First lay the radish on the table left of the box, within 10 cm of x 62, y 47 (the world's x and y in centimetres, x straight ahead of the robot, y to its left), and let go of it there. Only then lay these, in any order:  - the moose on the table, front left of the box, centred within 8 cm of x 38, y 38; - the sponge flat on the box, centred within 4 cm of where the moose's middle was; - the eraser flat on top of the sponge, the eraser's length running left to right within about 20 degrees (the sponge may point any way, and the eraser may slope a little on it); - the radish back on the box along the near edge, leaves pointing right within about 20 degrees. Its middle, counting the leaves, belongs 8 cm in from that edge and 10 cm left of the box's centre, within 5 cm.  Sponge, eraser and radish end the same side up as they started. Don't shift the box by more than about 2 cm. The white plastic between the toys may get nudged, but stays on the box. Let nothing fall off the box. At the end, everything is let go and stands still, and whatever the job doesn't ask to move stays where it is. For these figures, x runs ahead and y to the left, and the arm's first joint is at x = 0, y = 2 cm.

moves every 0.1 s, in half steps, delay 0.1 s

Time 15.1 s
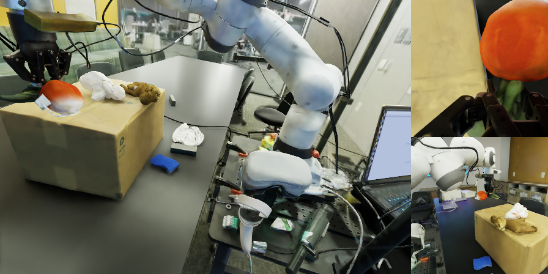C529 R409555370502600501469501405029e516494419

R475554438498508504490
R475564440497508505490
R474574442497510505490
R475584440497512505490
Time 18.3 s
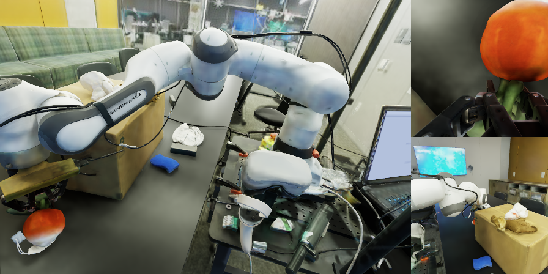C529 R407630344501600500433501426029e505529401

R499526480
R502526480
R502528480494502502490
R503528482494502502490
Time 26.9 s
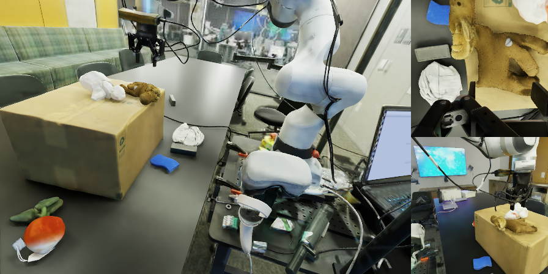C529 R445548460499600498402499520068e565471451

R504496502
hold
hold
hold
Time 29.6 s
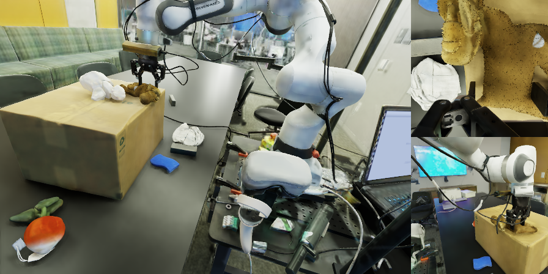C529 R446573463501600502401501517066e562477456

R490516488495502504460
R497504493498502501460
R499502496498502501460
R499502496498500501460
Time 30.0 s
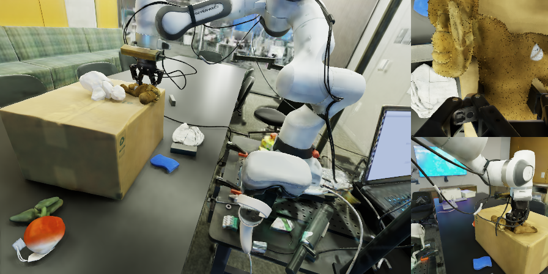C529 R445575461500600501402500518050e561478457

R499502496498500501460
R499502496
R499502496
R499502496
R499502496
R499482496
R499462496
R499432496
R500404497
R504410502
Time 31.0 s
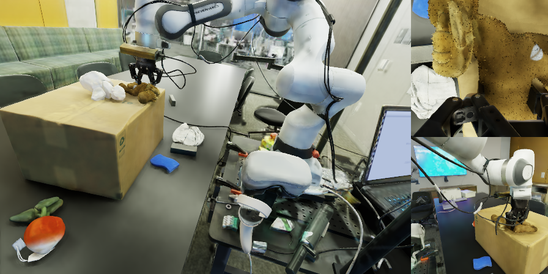C529 R444573460498600501402498518050e562478457

R512428506
R518450506
R519464505499498493490
R521468504499498493490
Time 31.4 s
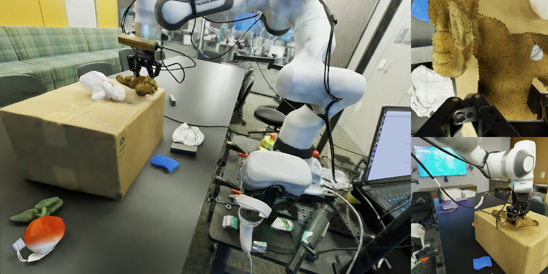C529 R442567460497600500402497519050e563477456

R519466505499498493490
R515468506
R511474504
R507486502
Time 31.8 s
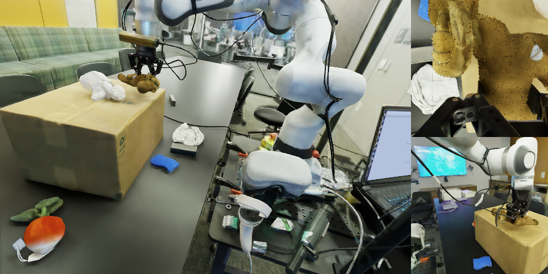C529 R444564460499600499402499519050e563476455

R504496502
R503504500
R500506500
R500508500
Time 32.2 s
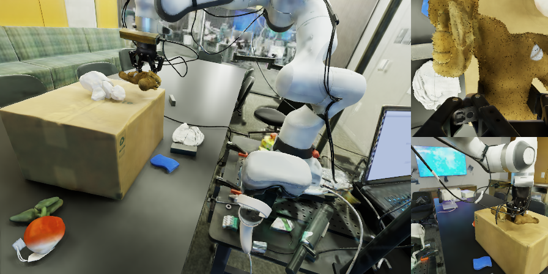C529 R445562461500600500402500518050e563474454

R499508498
R499508498
R499506498
R499506498
R497504497
R496504498
R496502498
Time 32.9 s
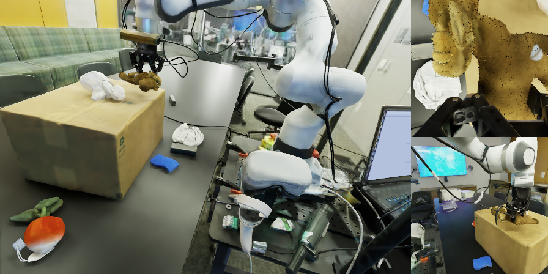C529 R445563461501600500402500518050e563474454

R496502498
R494500499
R496500501
R496500501
R496498501
R504470489
R514442479500498503490
R533438458501496502490
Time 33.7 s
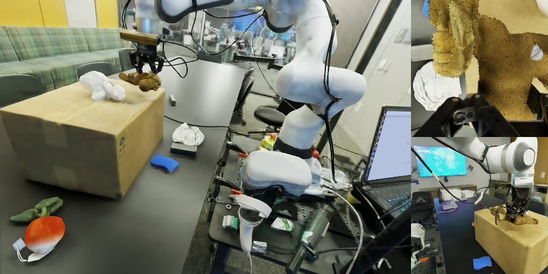C529 R445562460500600499402500518050e564474454

R556444442502494499490
R579462432503492495490
R574480445505494493490
R577494446507494492490
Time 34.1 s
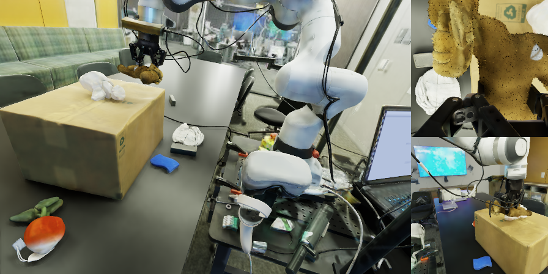C529 R448554451497600497401497514050e570471453

R576506441506496495490
R579510432506496495490
R566508445505498496490
R562514443506498498490
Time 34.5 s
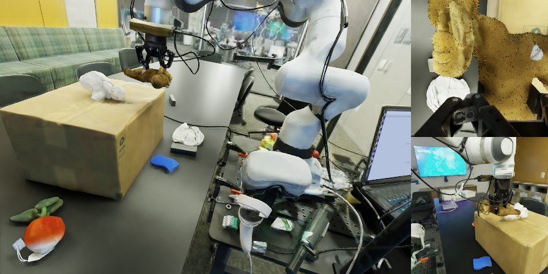C529 R457554442499600498400499508050e577468452

R560518441504498499490
R564522433506498501490
R553518445
R552522443504498502490
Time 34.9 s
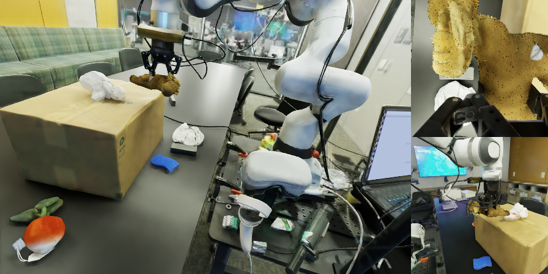C529 R465556434500600498400500504050e582467451

R548526441504498502490
R550530434504496502490
R540526445
R537530444504496505490
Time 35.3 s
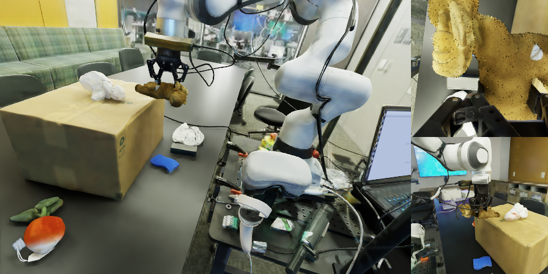C529 R473560423501600498400501500050e586465450

R535534441504496505490
R537540434502494506490
R530532445501496504490
R529536443501496504490
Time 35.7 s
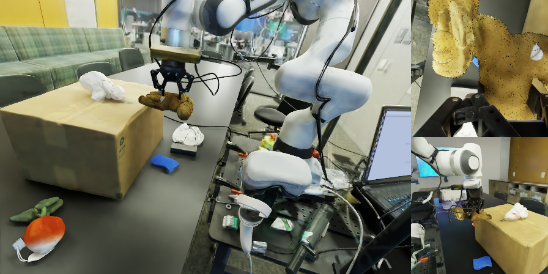C529 R478566413501600499400501495050e587465450

R525540442501496504490e494494492
R523548433502496506490e486490488
R517540445504496505490
R513548443505496503490
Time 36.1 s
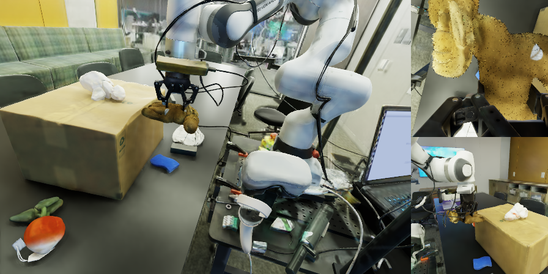C529 R482571405501600497400501492050e587465450

R508554443507496502490
R507564438507496502490
R504556451507496502490
R500558452507496502490
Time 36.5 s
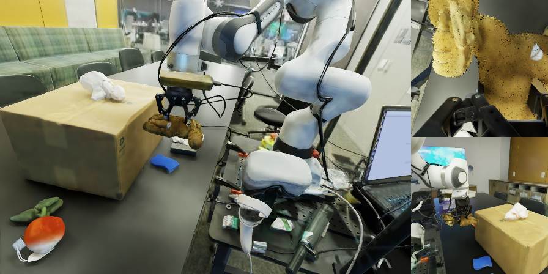C529 R486579394501600496401500487050e582465449

R496562450508496504490
R493568444508496504490
R494558454508498504490
R490558452508498504490
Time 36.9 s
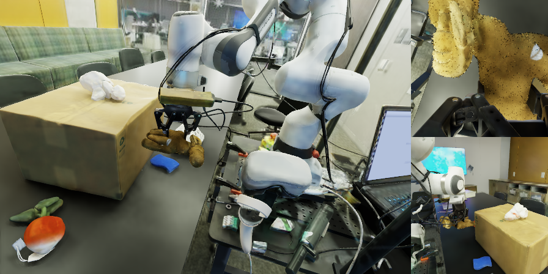C529 R487587385501600496402500483050e573463445

R484560451508496504490
R482566445508496504490
R479554458509498505490
R469550455509500505490
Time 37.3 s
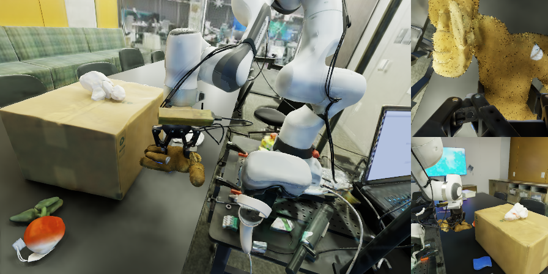C529 R488597376502600496402501479050e562462439

R462552453508502507490
R459558446508502507490
R464548455508502507490
R460548450507502505490
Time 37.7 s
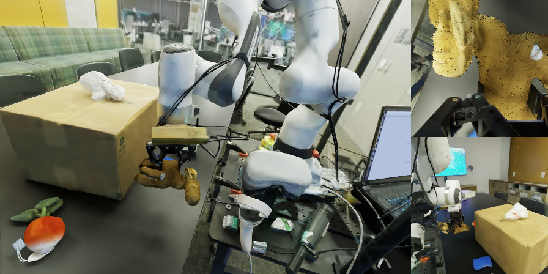C529 R486605368502600497402501478050e550464433

R455550447504502505490
R450558438501504504490
R458552444
R460558440
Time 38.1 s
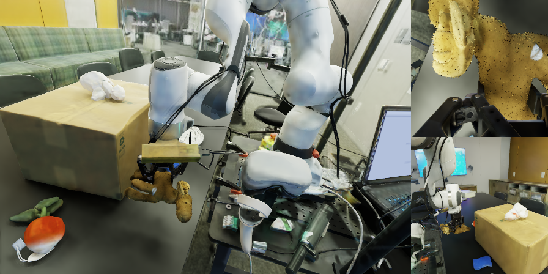C529 R481612361500600500403500477050e539468427

R458564439
R455572434
R462562443
R463568445
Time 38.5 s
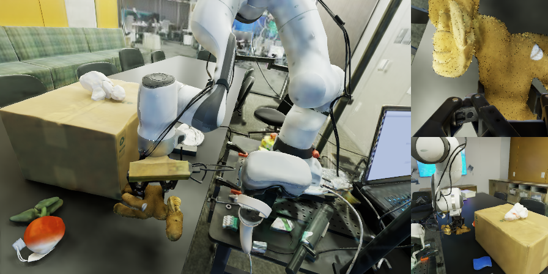C529 R477619354500600499403500477050e530476424

R466568451
R465568456
R471558464
R477554475
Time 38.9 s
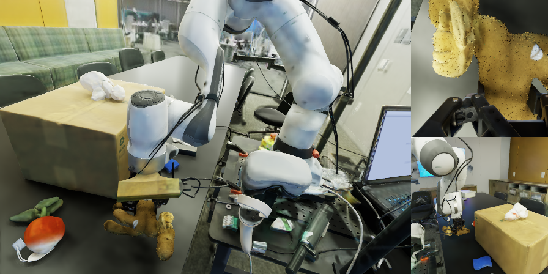C529 R473628347500600498403500478050e522484421

R482550484e469538474
R485546491504504502490e475530472
R487538493505502503490
R488530489
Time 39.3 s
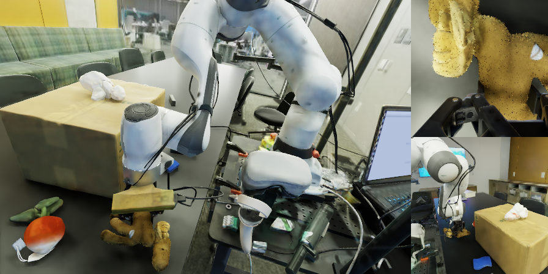C529 R472634345501600499403501478050e518490418

R488526489
R490526490
R491522492
R492522491
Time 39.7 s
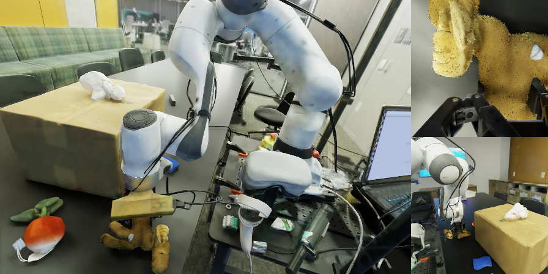C529 R471637345501600500403501477050e516491416

R492522491
R492518491
R492514491e493506482
R492510491e495502484
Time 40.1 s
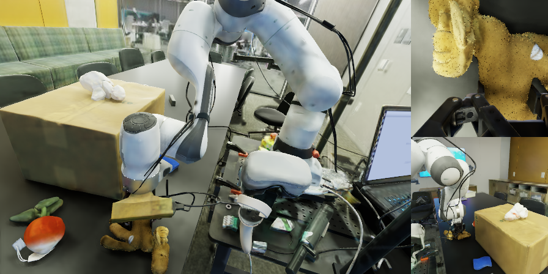C529 R471639345501600500403501477050e515493416

R492508491
R494504492500504503518
R494502492500504503518
R495502494500504503518
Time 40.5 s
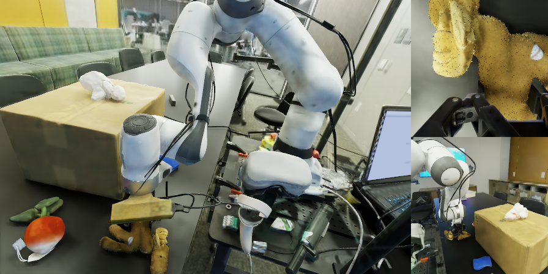C529 R471640344500600500403500478050e515493415

R497502497501502502517
R500502500501502502509
hold
hold
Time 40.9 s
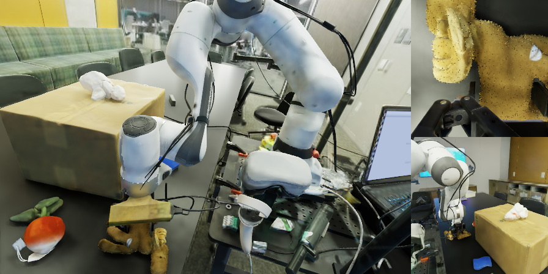C529 R470640343500600500402500479068e515493414

hold
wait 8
R501466502
R501432502
R503390510
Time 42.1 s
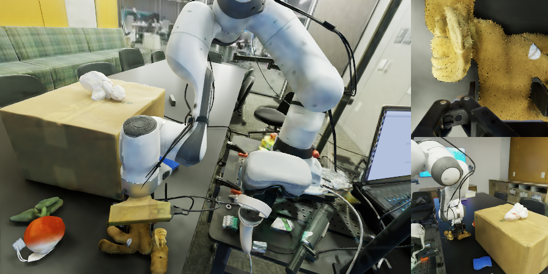C529 R470639343499600500402499479068e516492414

R510356522
R520352566505496496500
R529360603506494495500
R535394620509488495500
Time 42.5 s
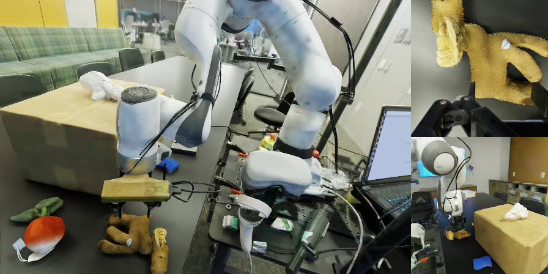C529 R467621344497600497402496481068e523482418

R539422622509480495500
R541446608508476494500
R538462598508466494516
R532470597509456495516
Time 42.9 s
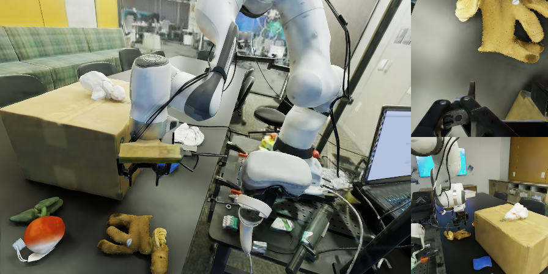C529 R470610361496600499403496475070e536470425

R526478571508464494513
R522484572507458497500
R519488575509452498500
R516492584510444500500
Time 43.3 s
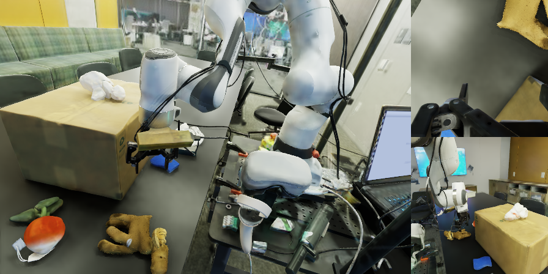C529 R472608372496600501409497458084e543467430

R516496593510442500500
R514500594508440501500
R513502590507440502500
R511504586505440503500
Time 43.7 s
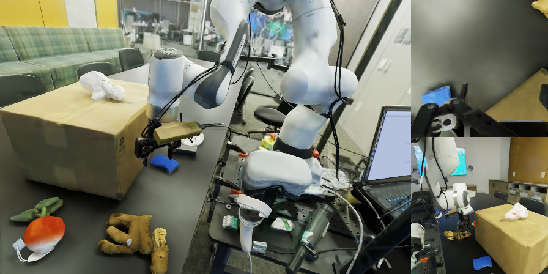C529 R474609385495600505424500436084e548466434

R508508583504438505500
R508512586502438506500
R507518589499440506500
R505514563498456504500
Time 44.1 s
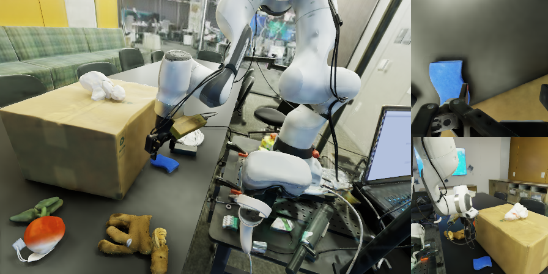C529 R476610399491599507445501417084e553466439

R503516562497464503500
R500520561497466503500
R499522565497468503500
R497524567495476504500
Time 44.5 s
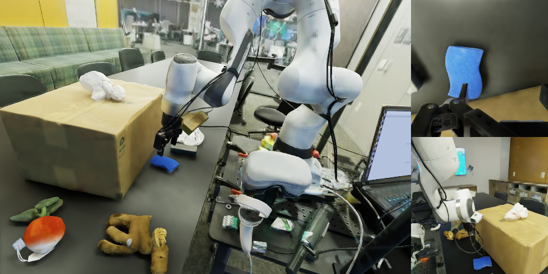C529 R478613410488599507460502408084e556467443

R494522559494484502500
R490518549494490502500
R486516537494492502500
R484512531494492502500
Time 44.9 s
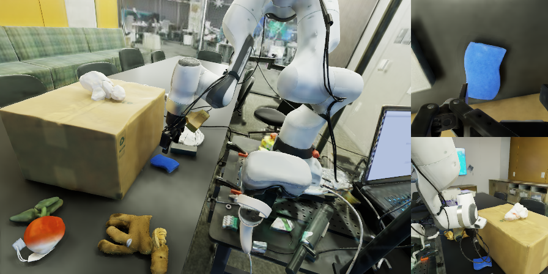C529 R479617419488599506465502406084e558469447

R484510525497494503500
R485508523497494503500
R485508523497494503500e512526534
R485508523496494501500e512526534
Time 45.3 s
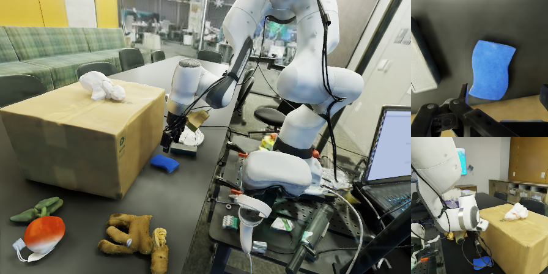C529 R479618422488599506466502406084e559471449

R485508523496494501500
R487508518496496501500
R487508513496496501500
R488506510497494503500
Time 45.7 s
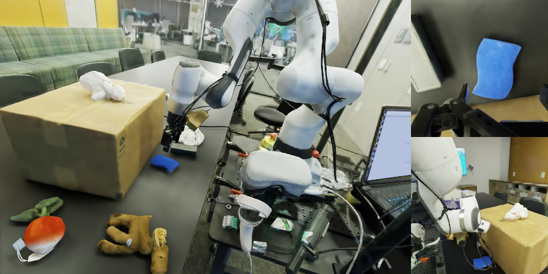C529 R479619424488599505466501406084e560472450

R488504507497494503500
R488502507497494503500
R487500506
R487500506
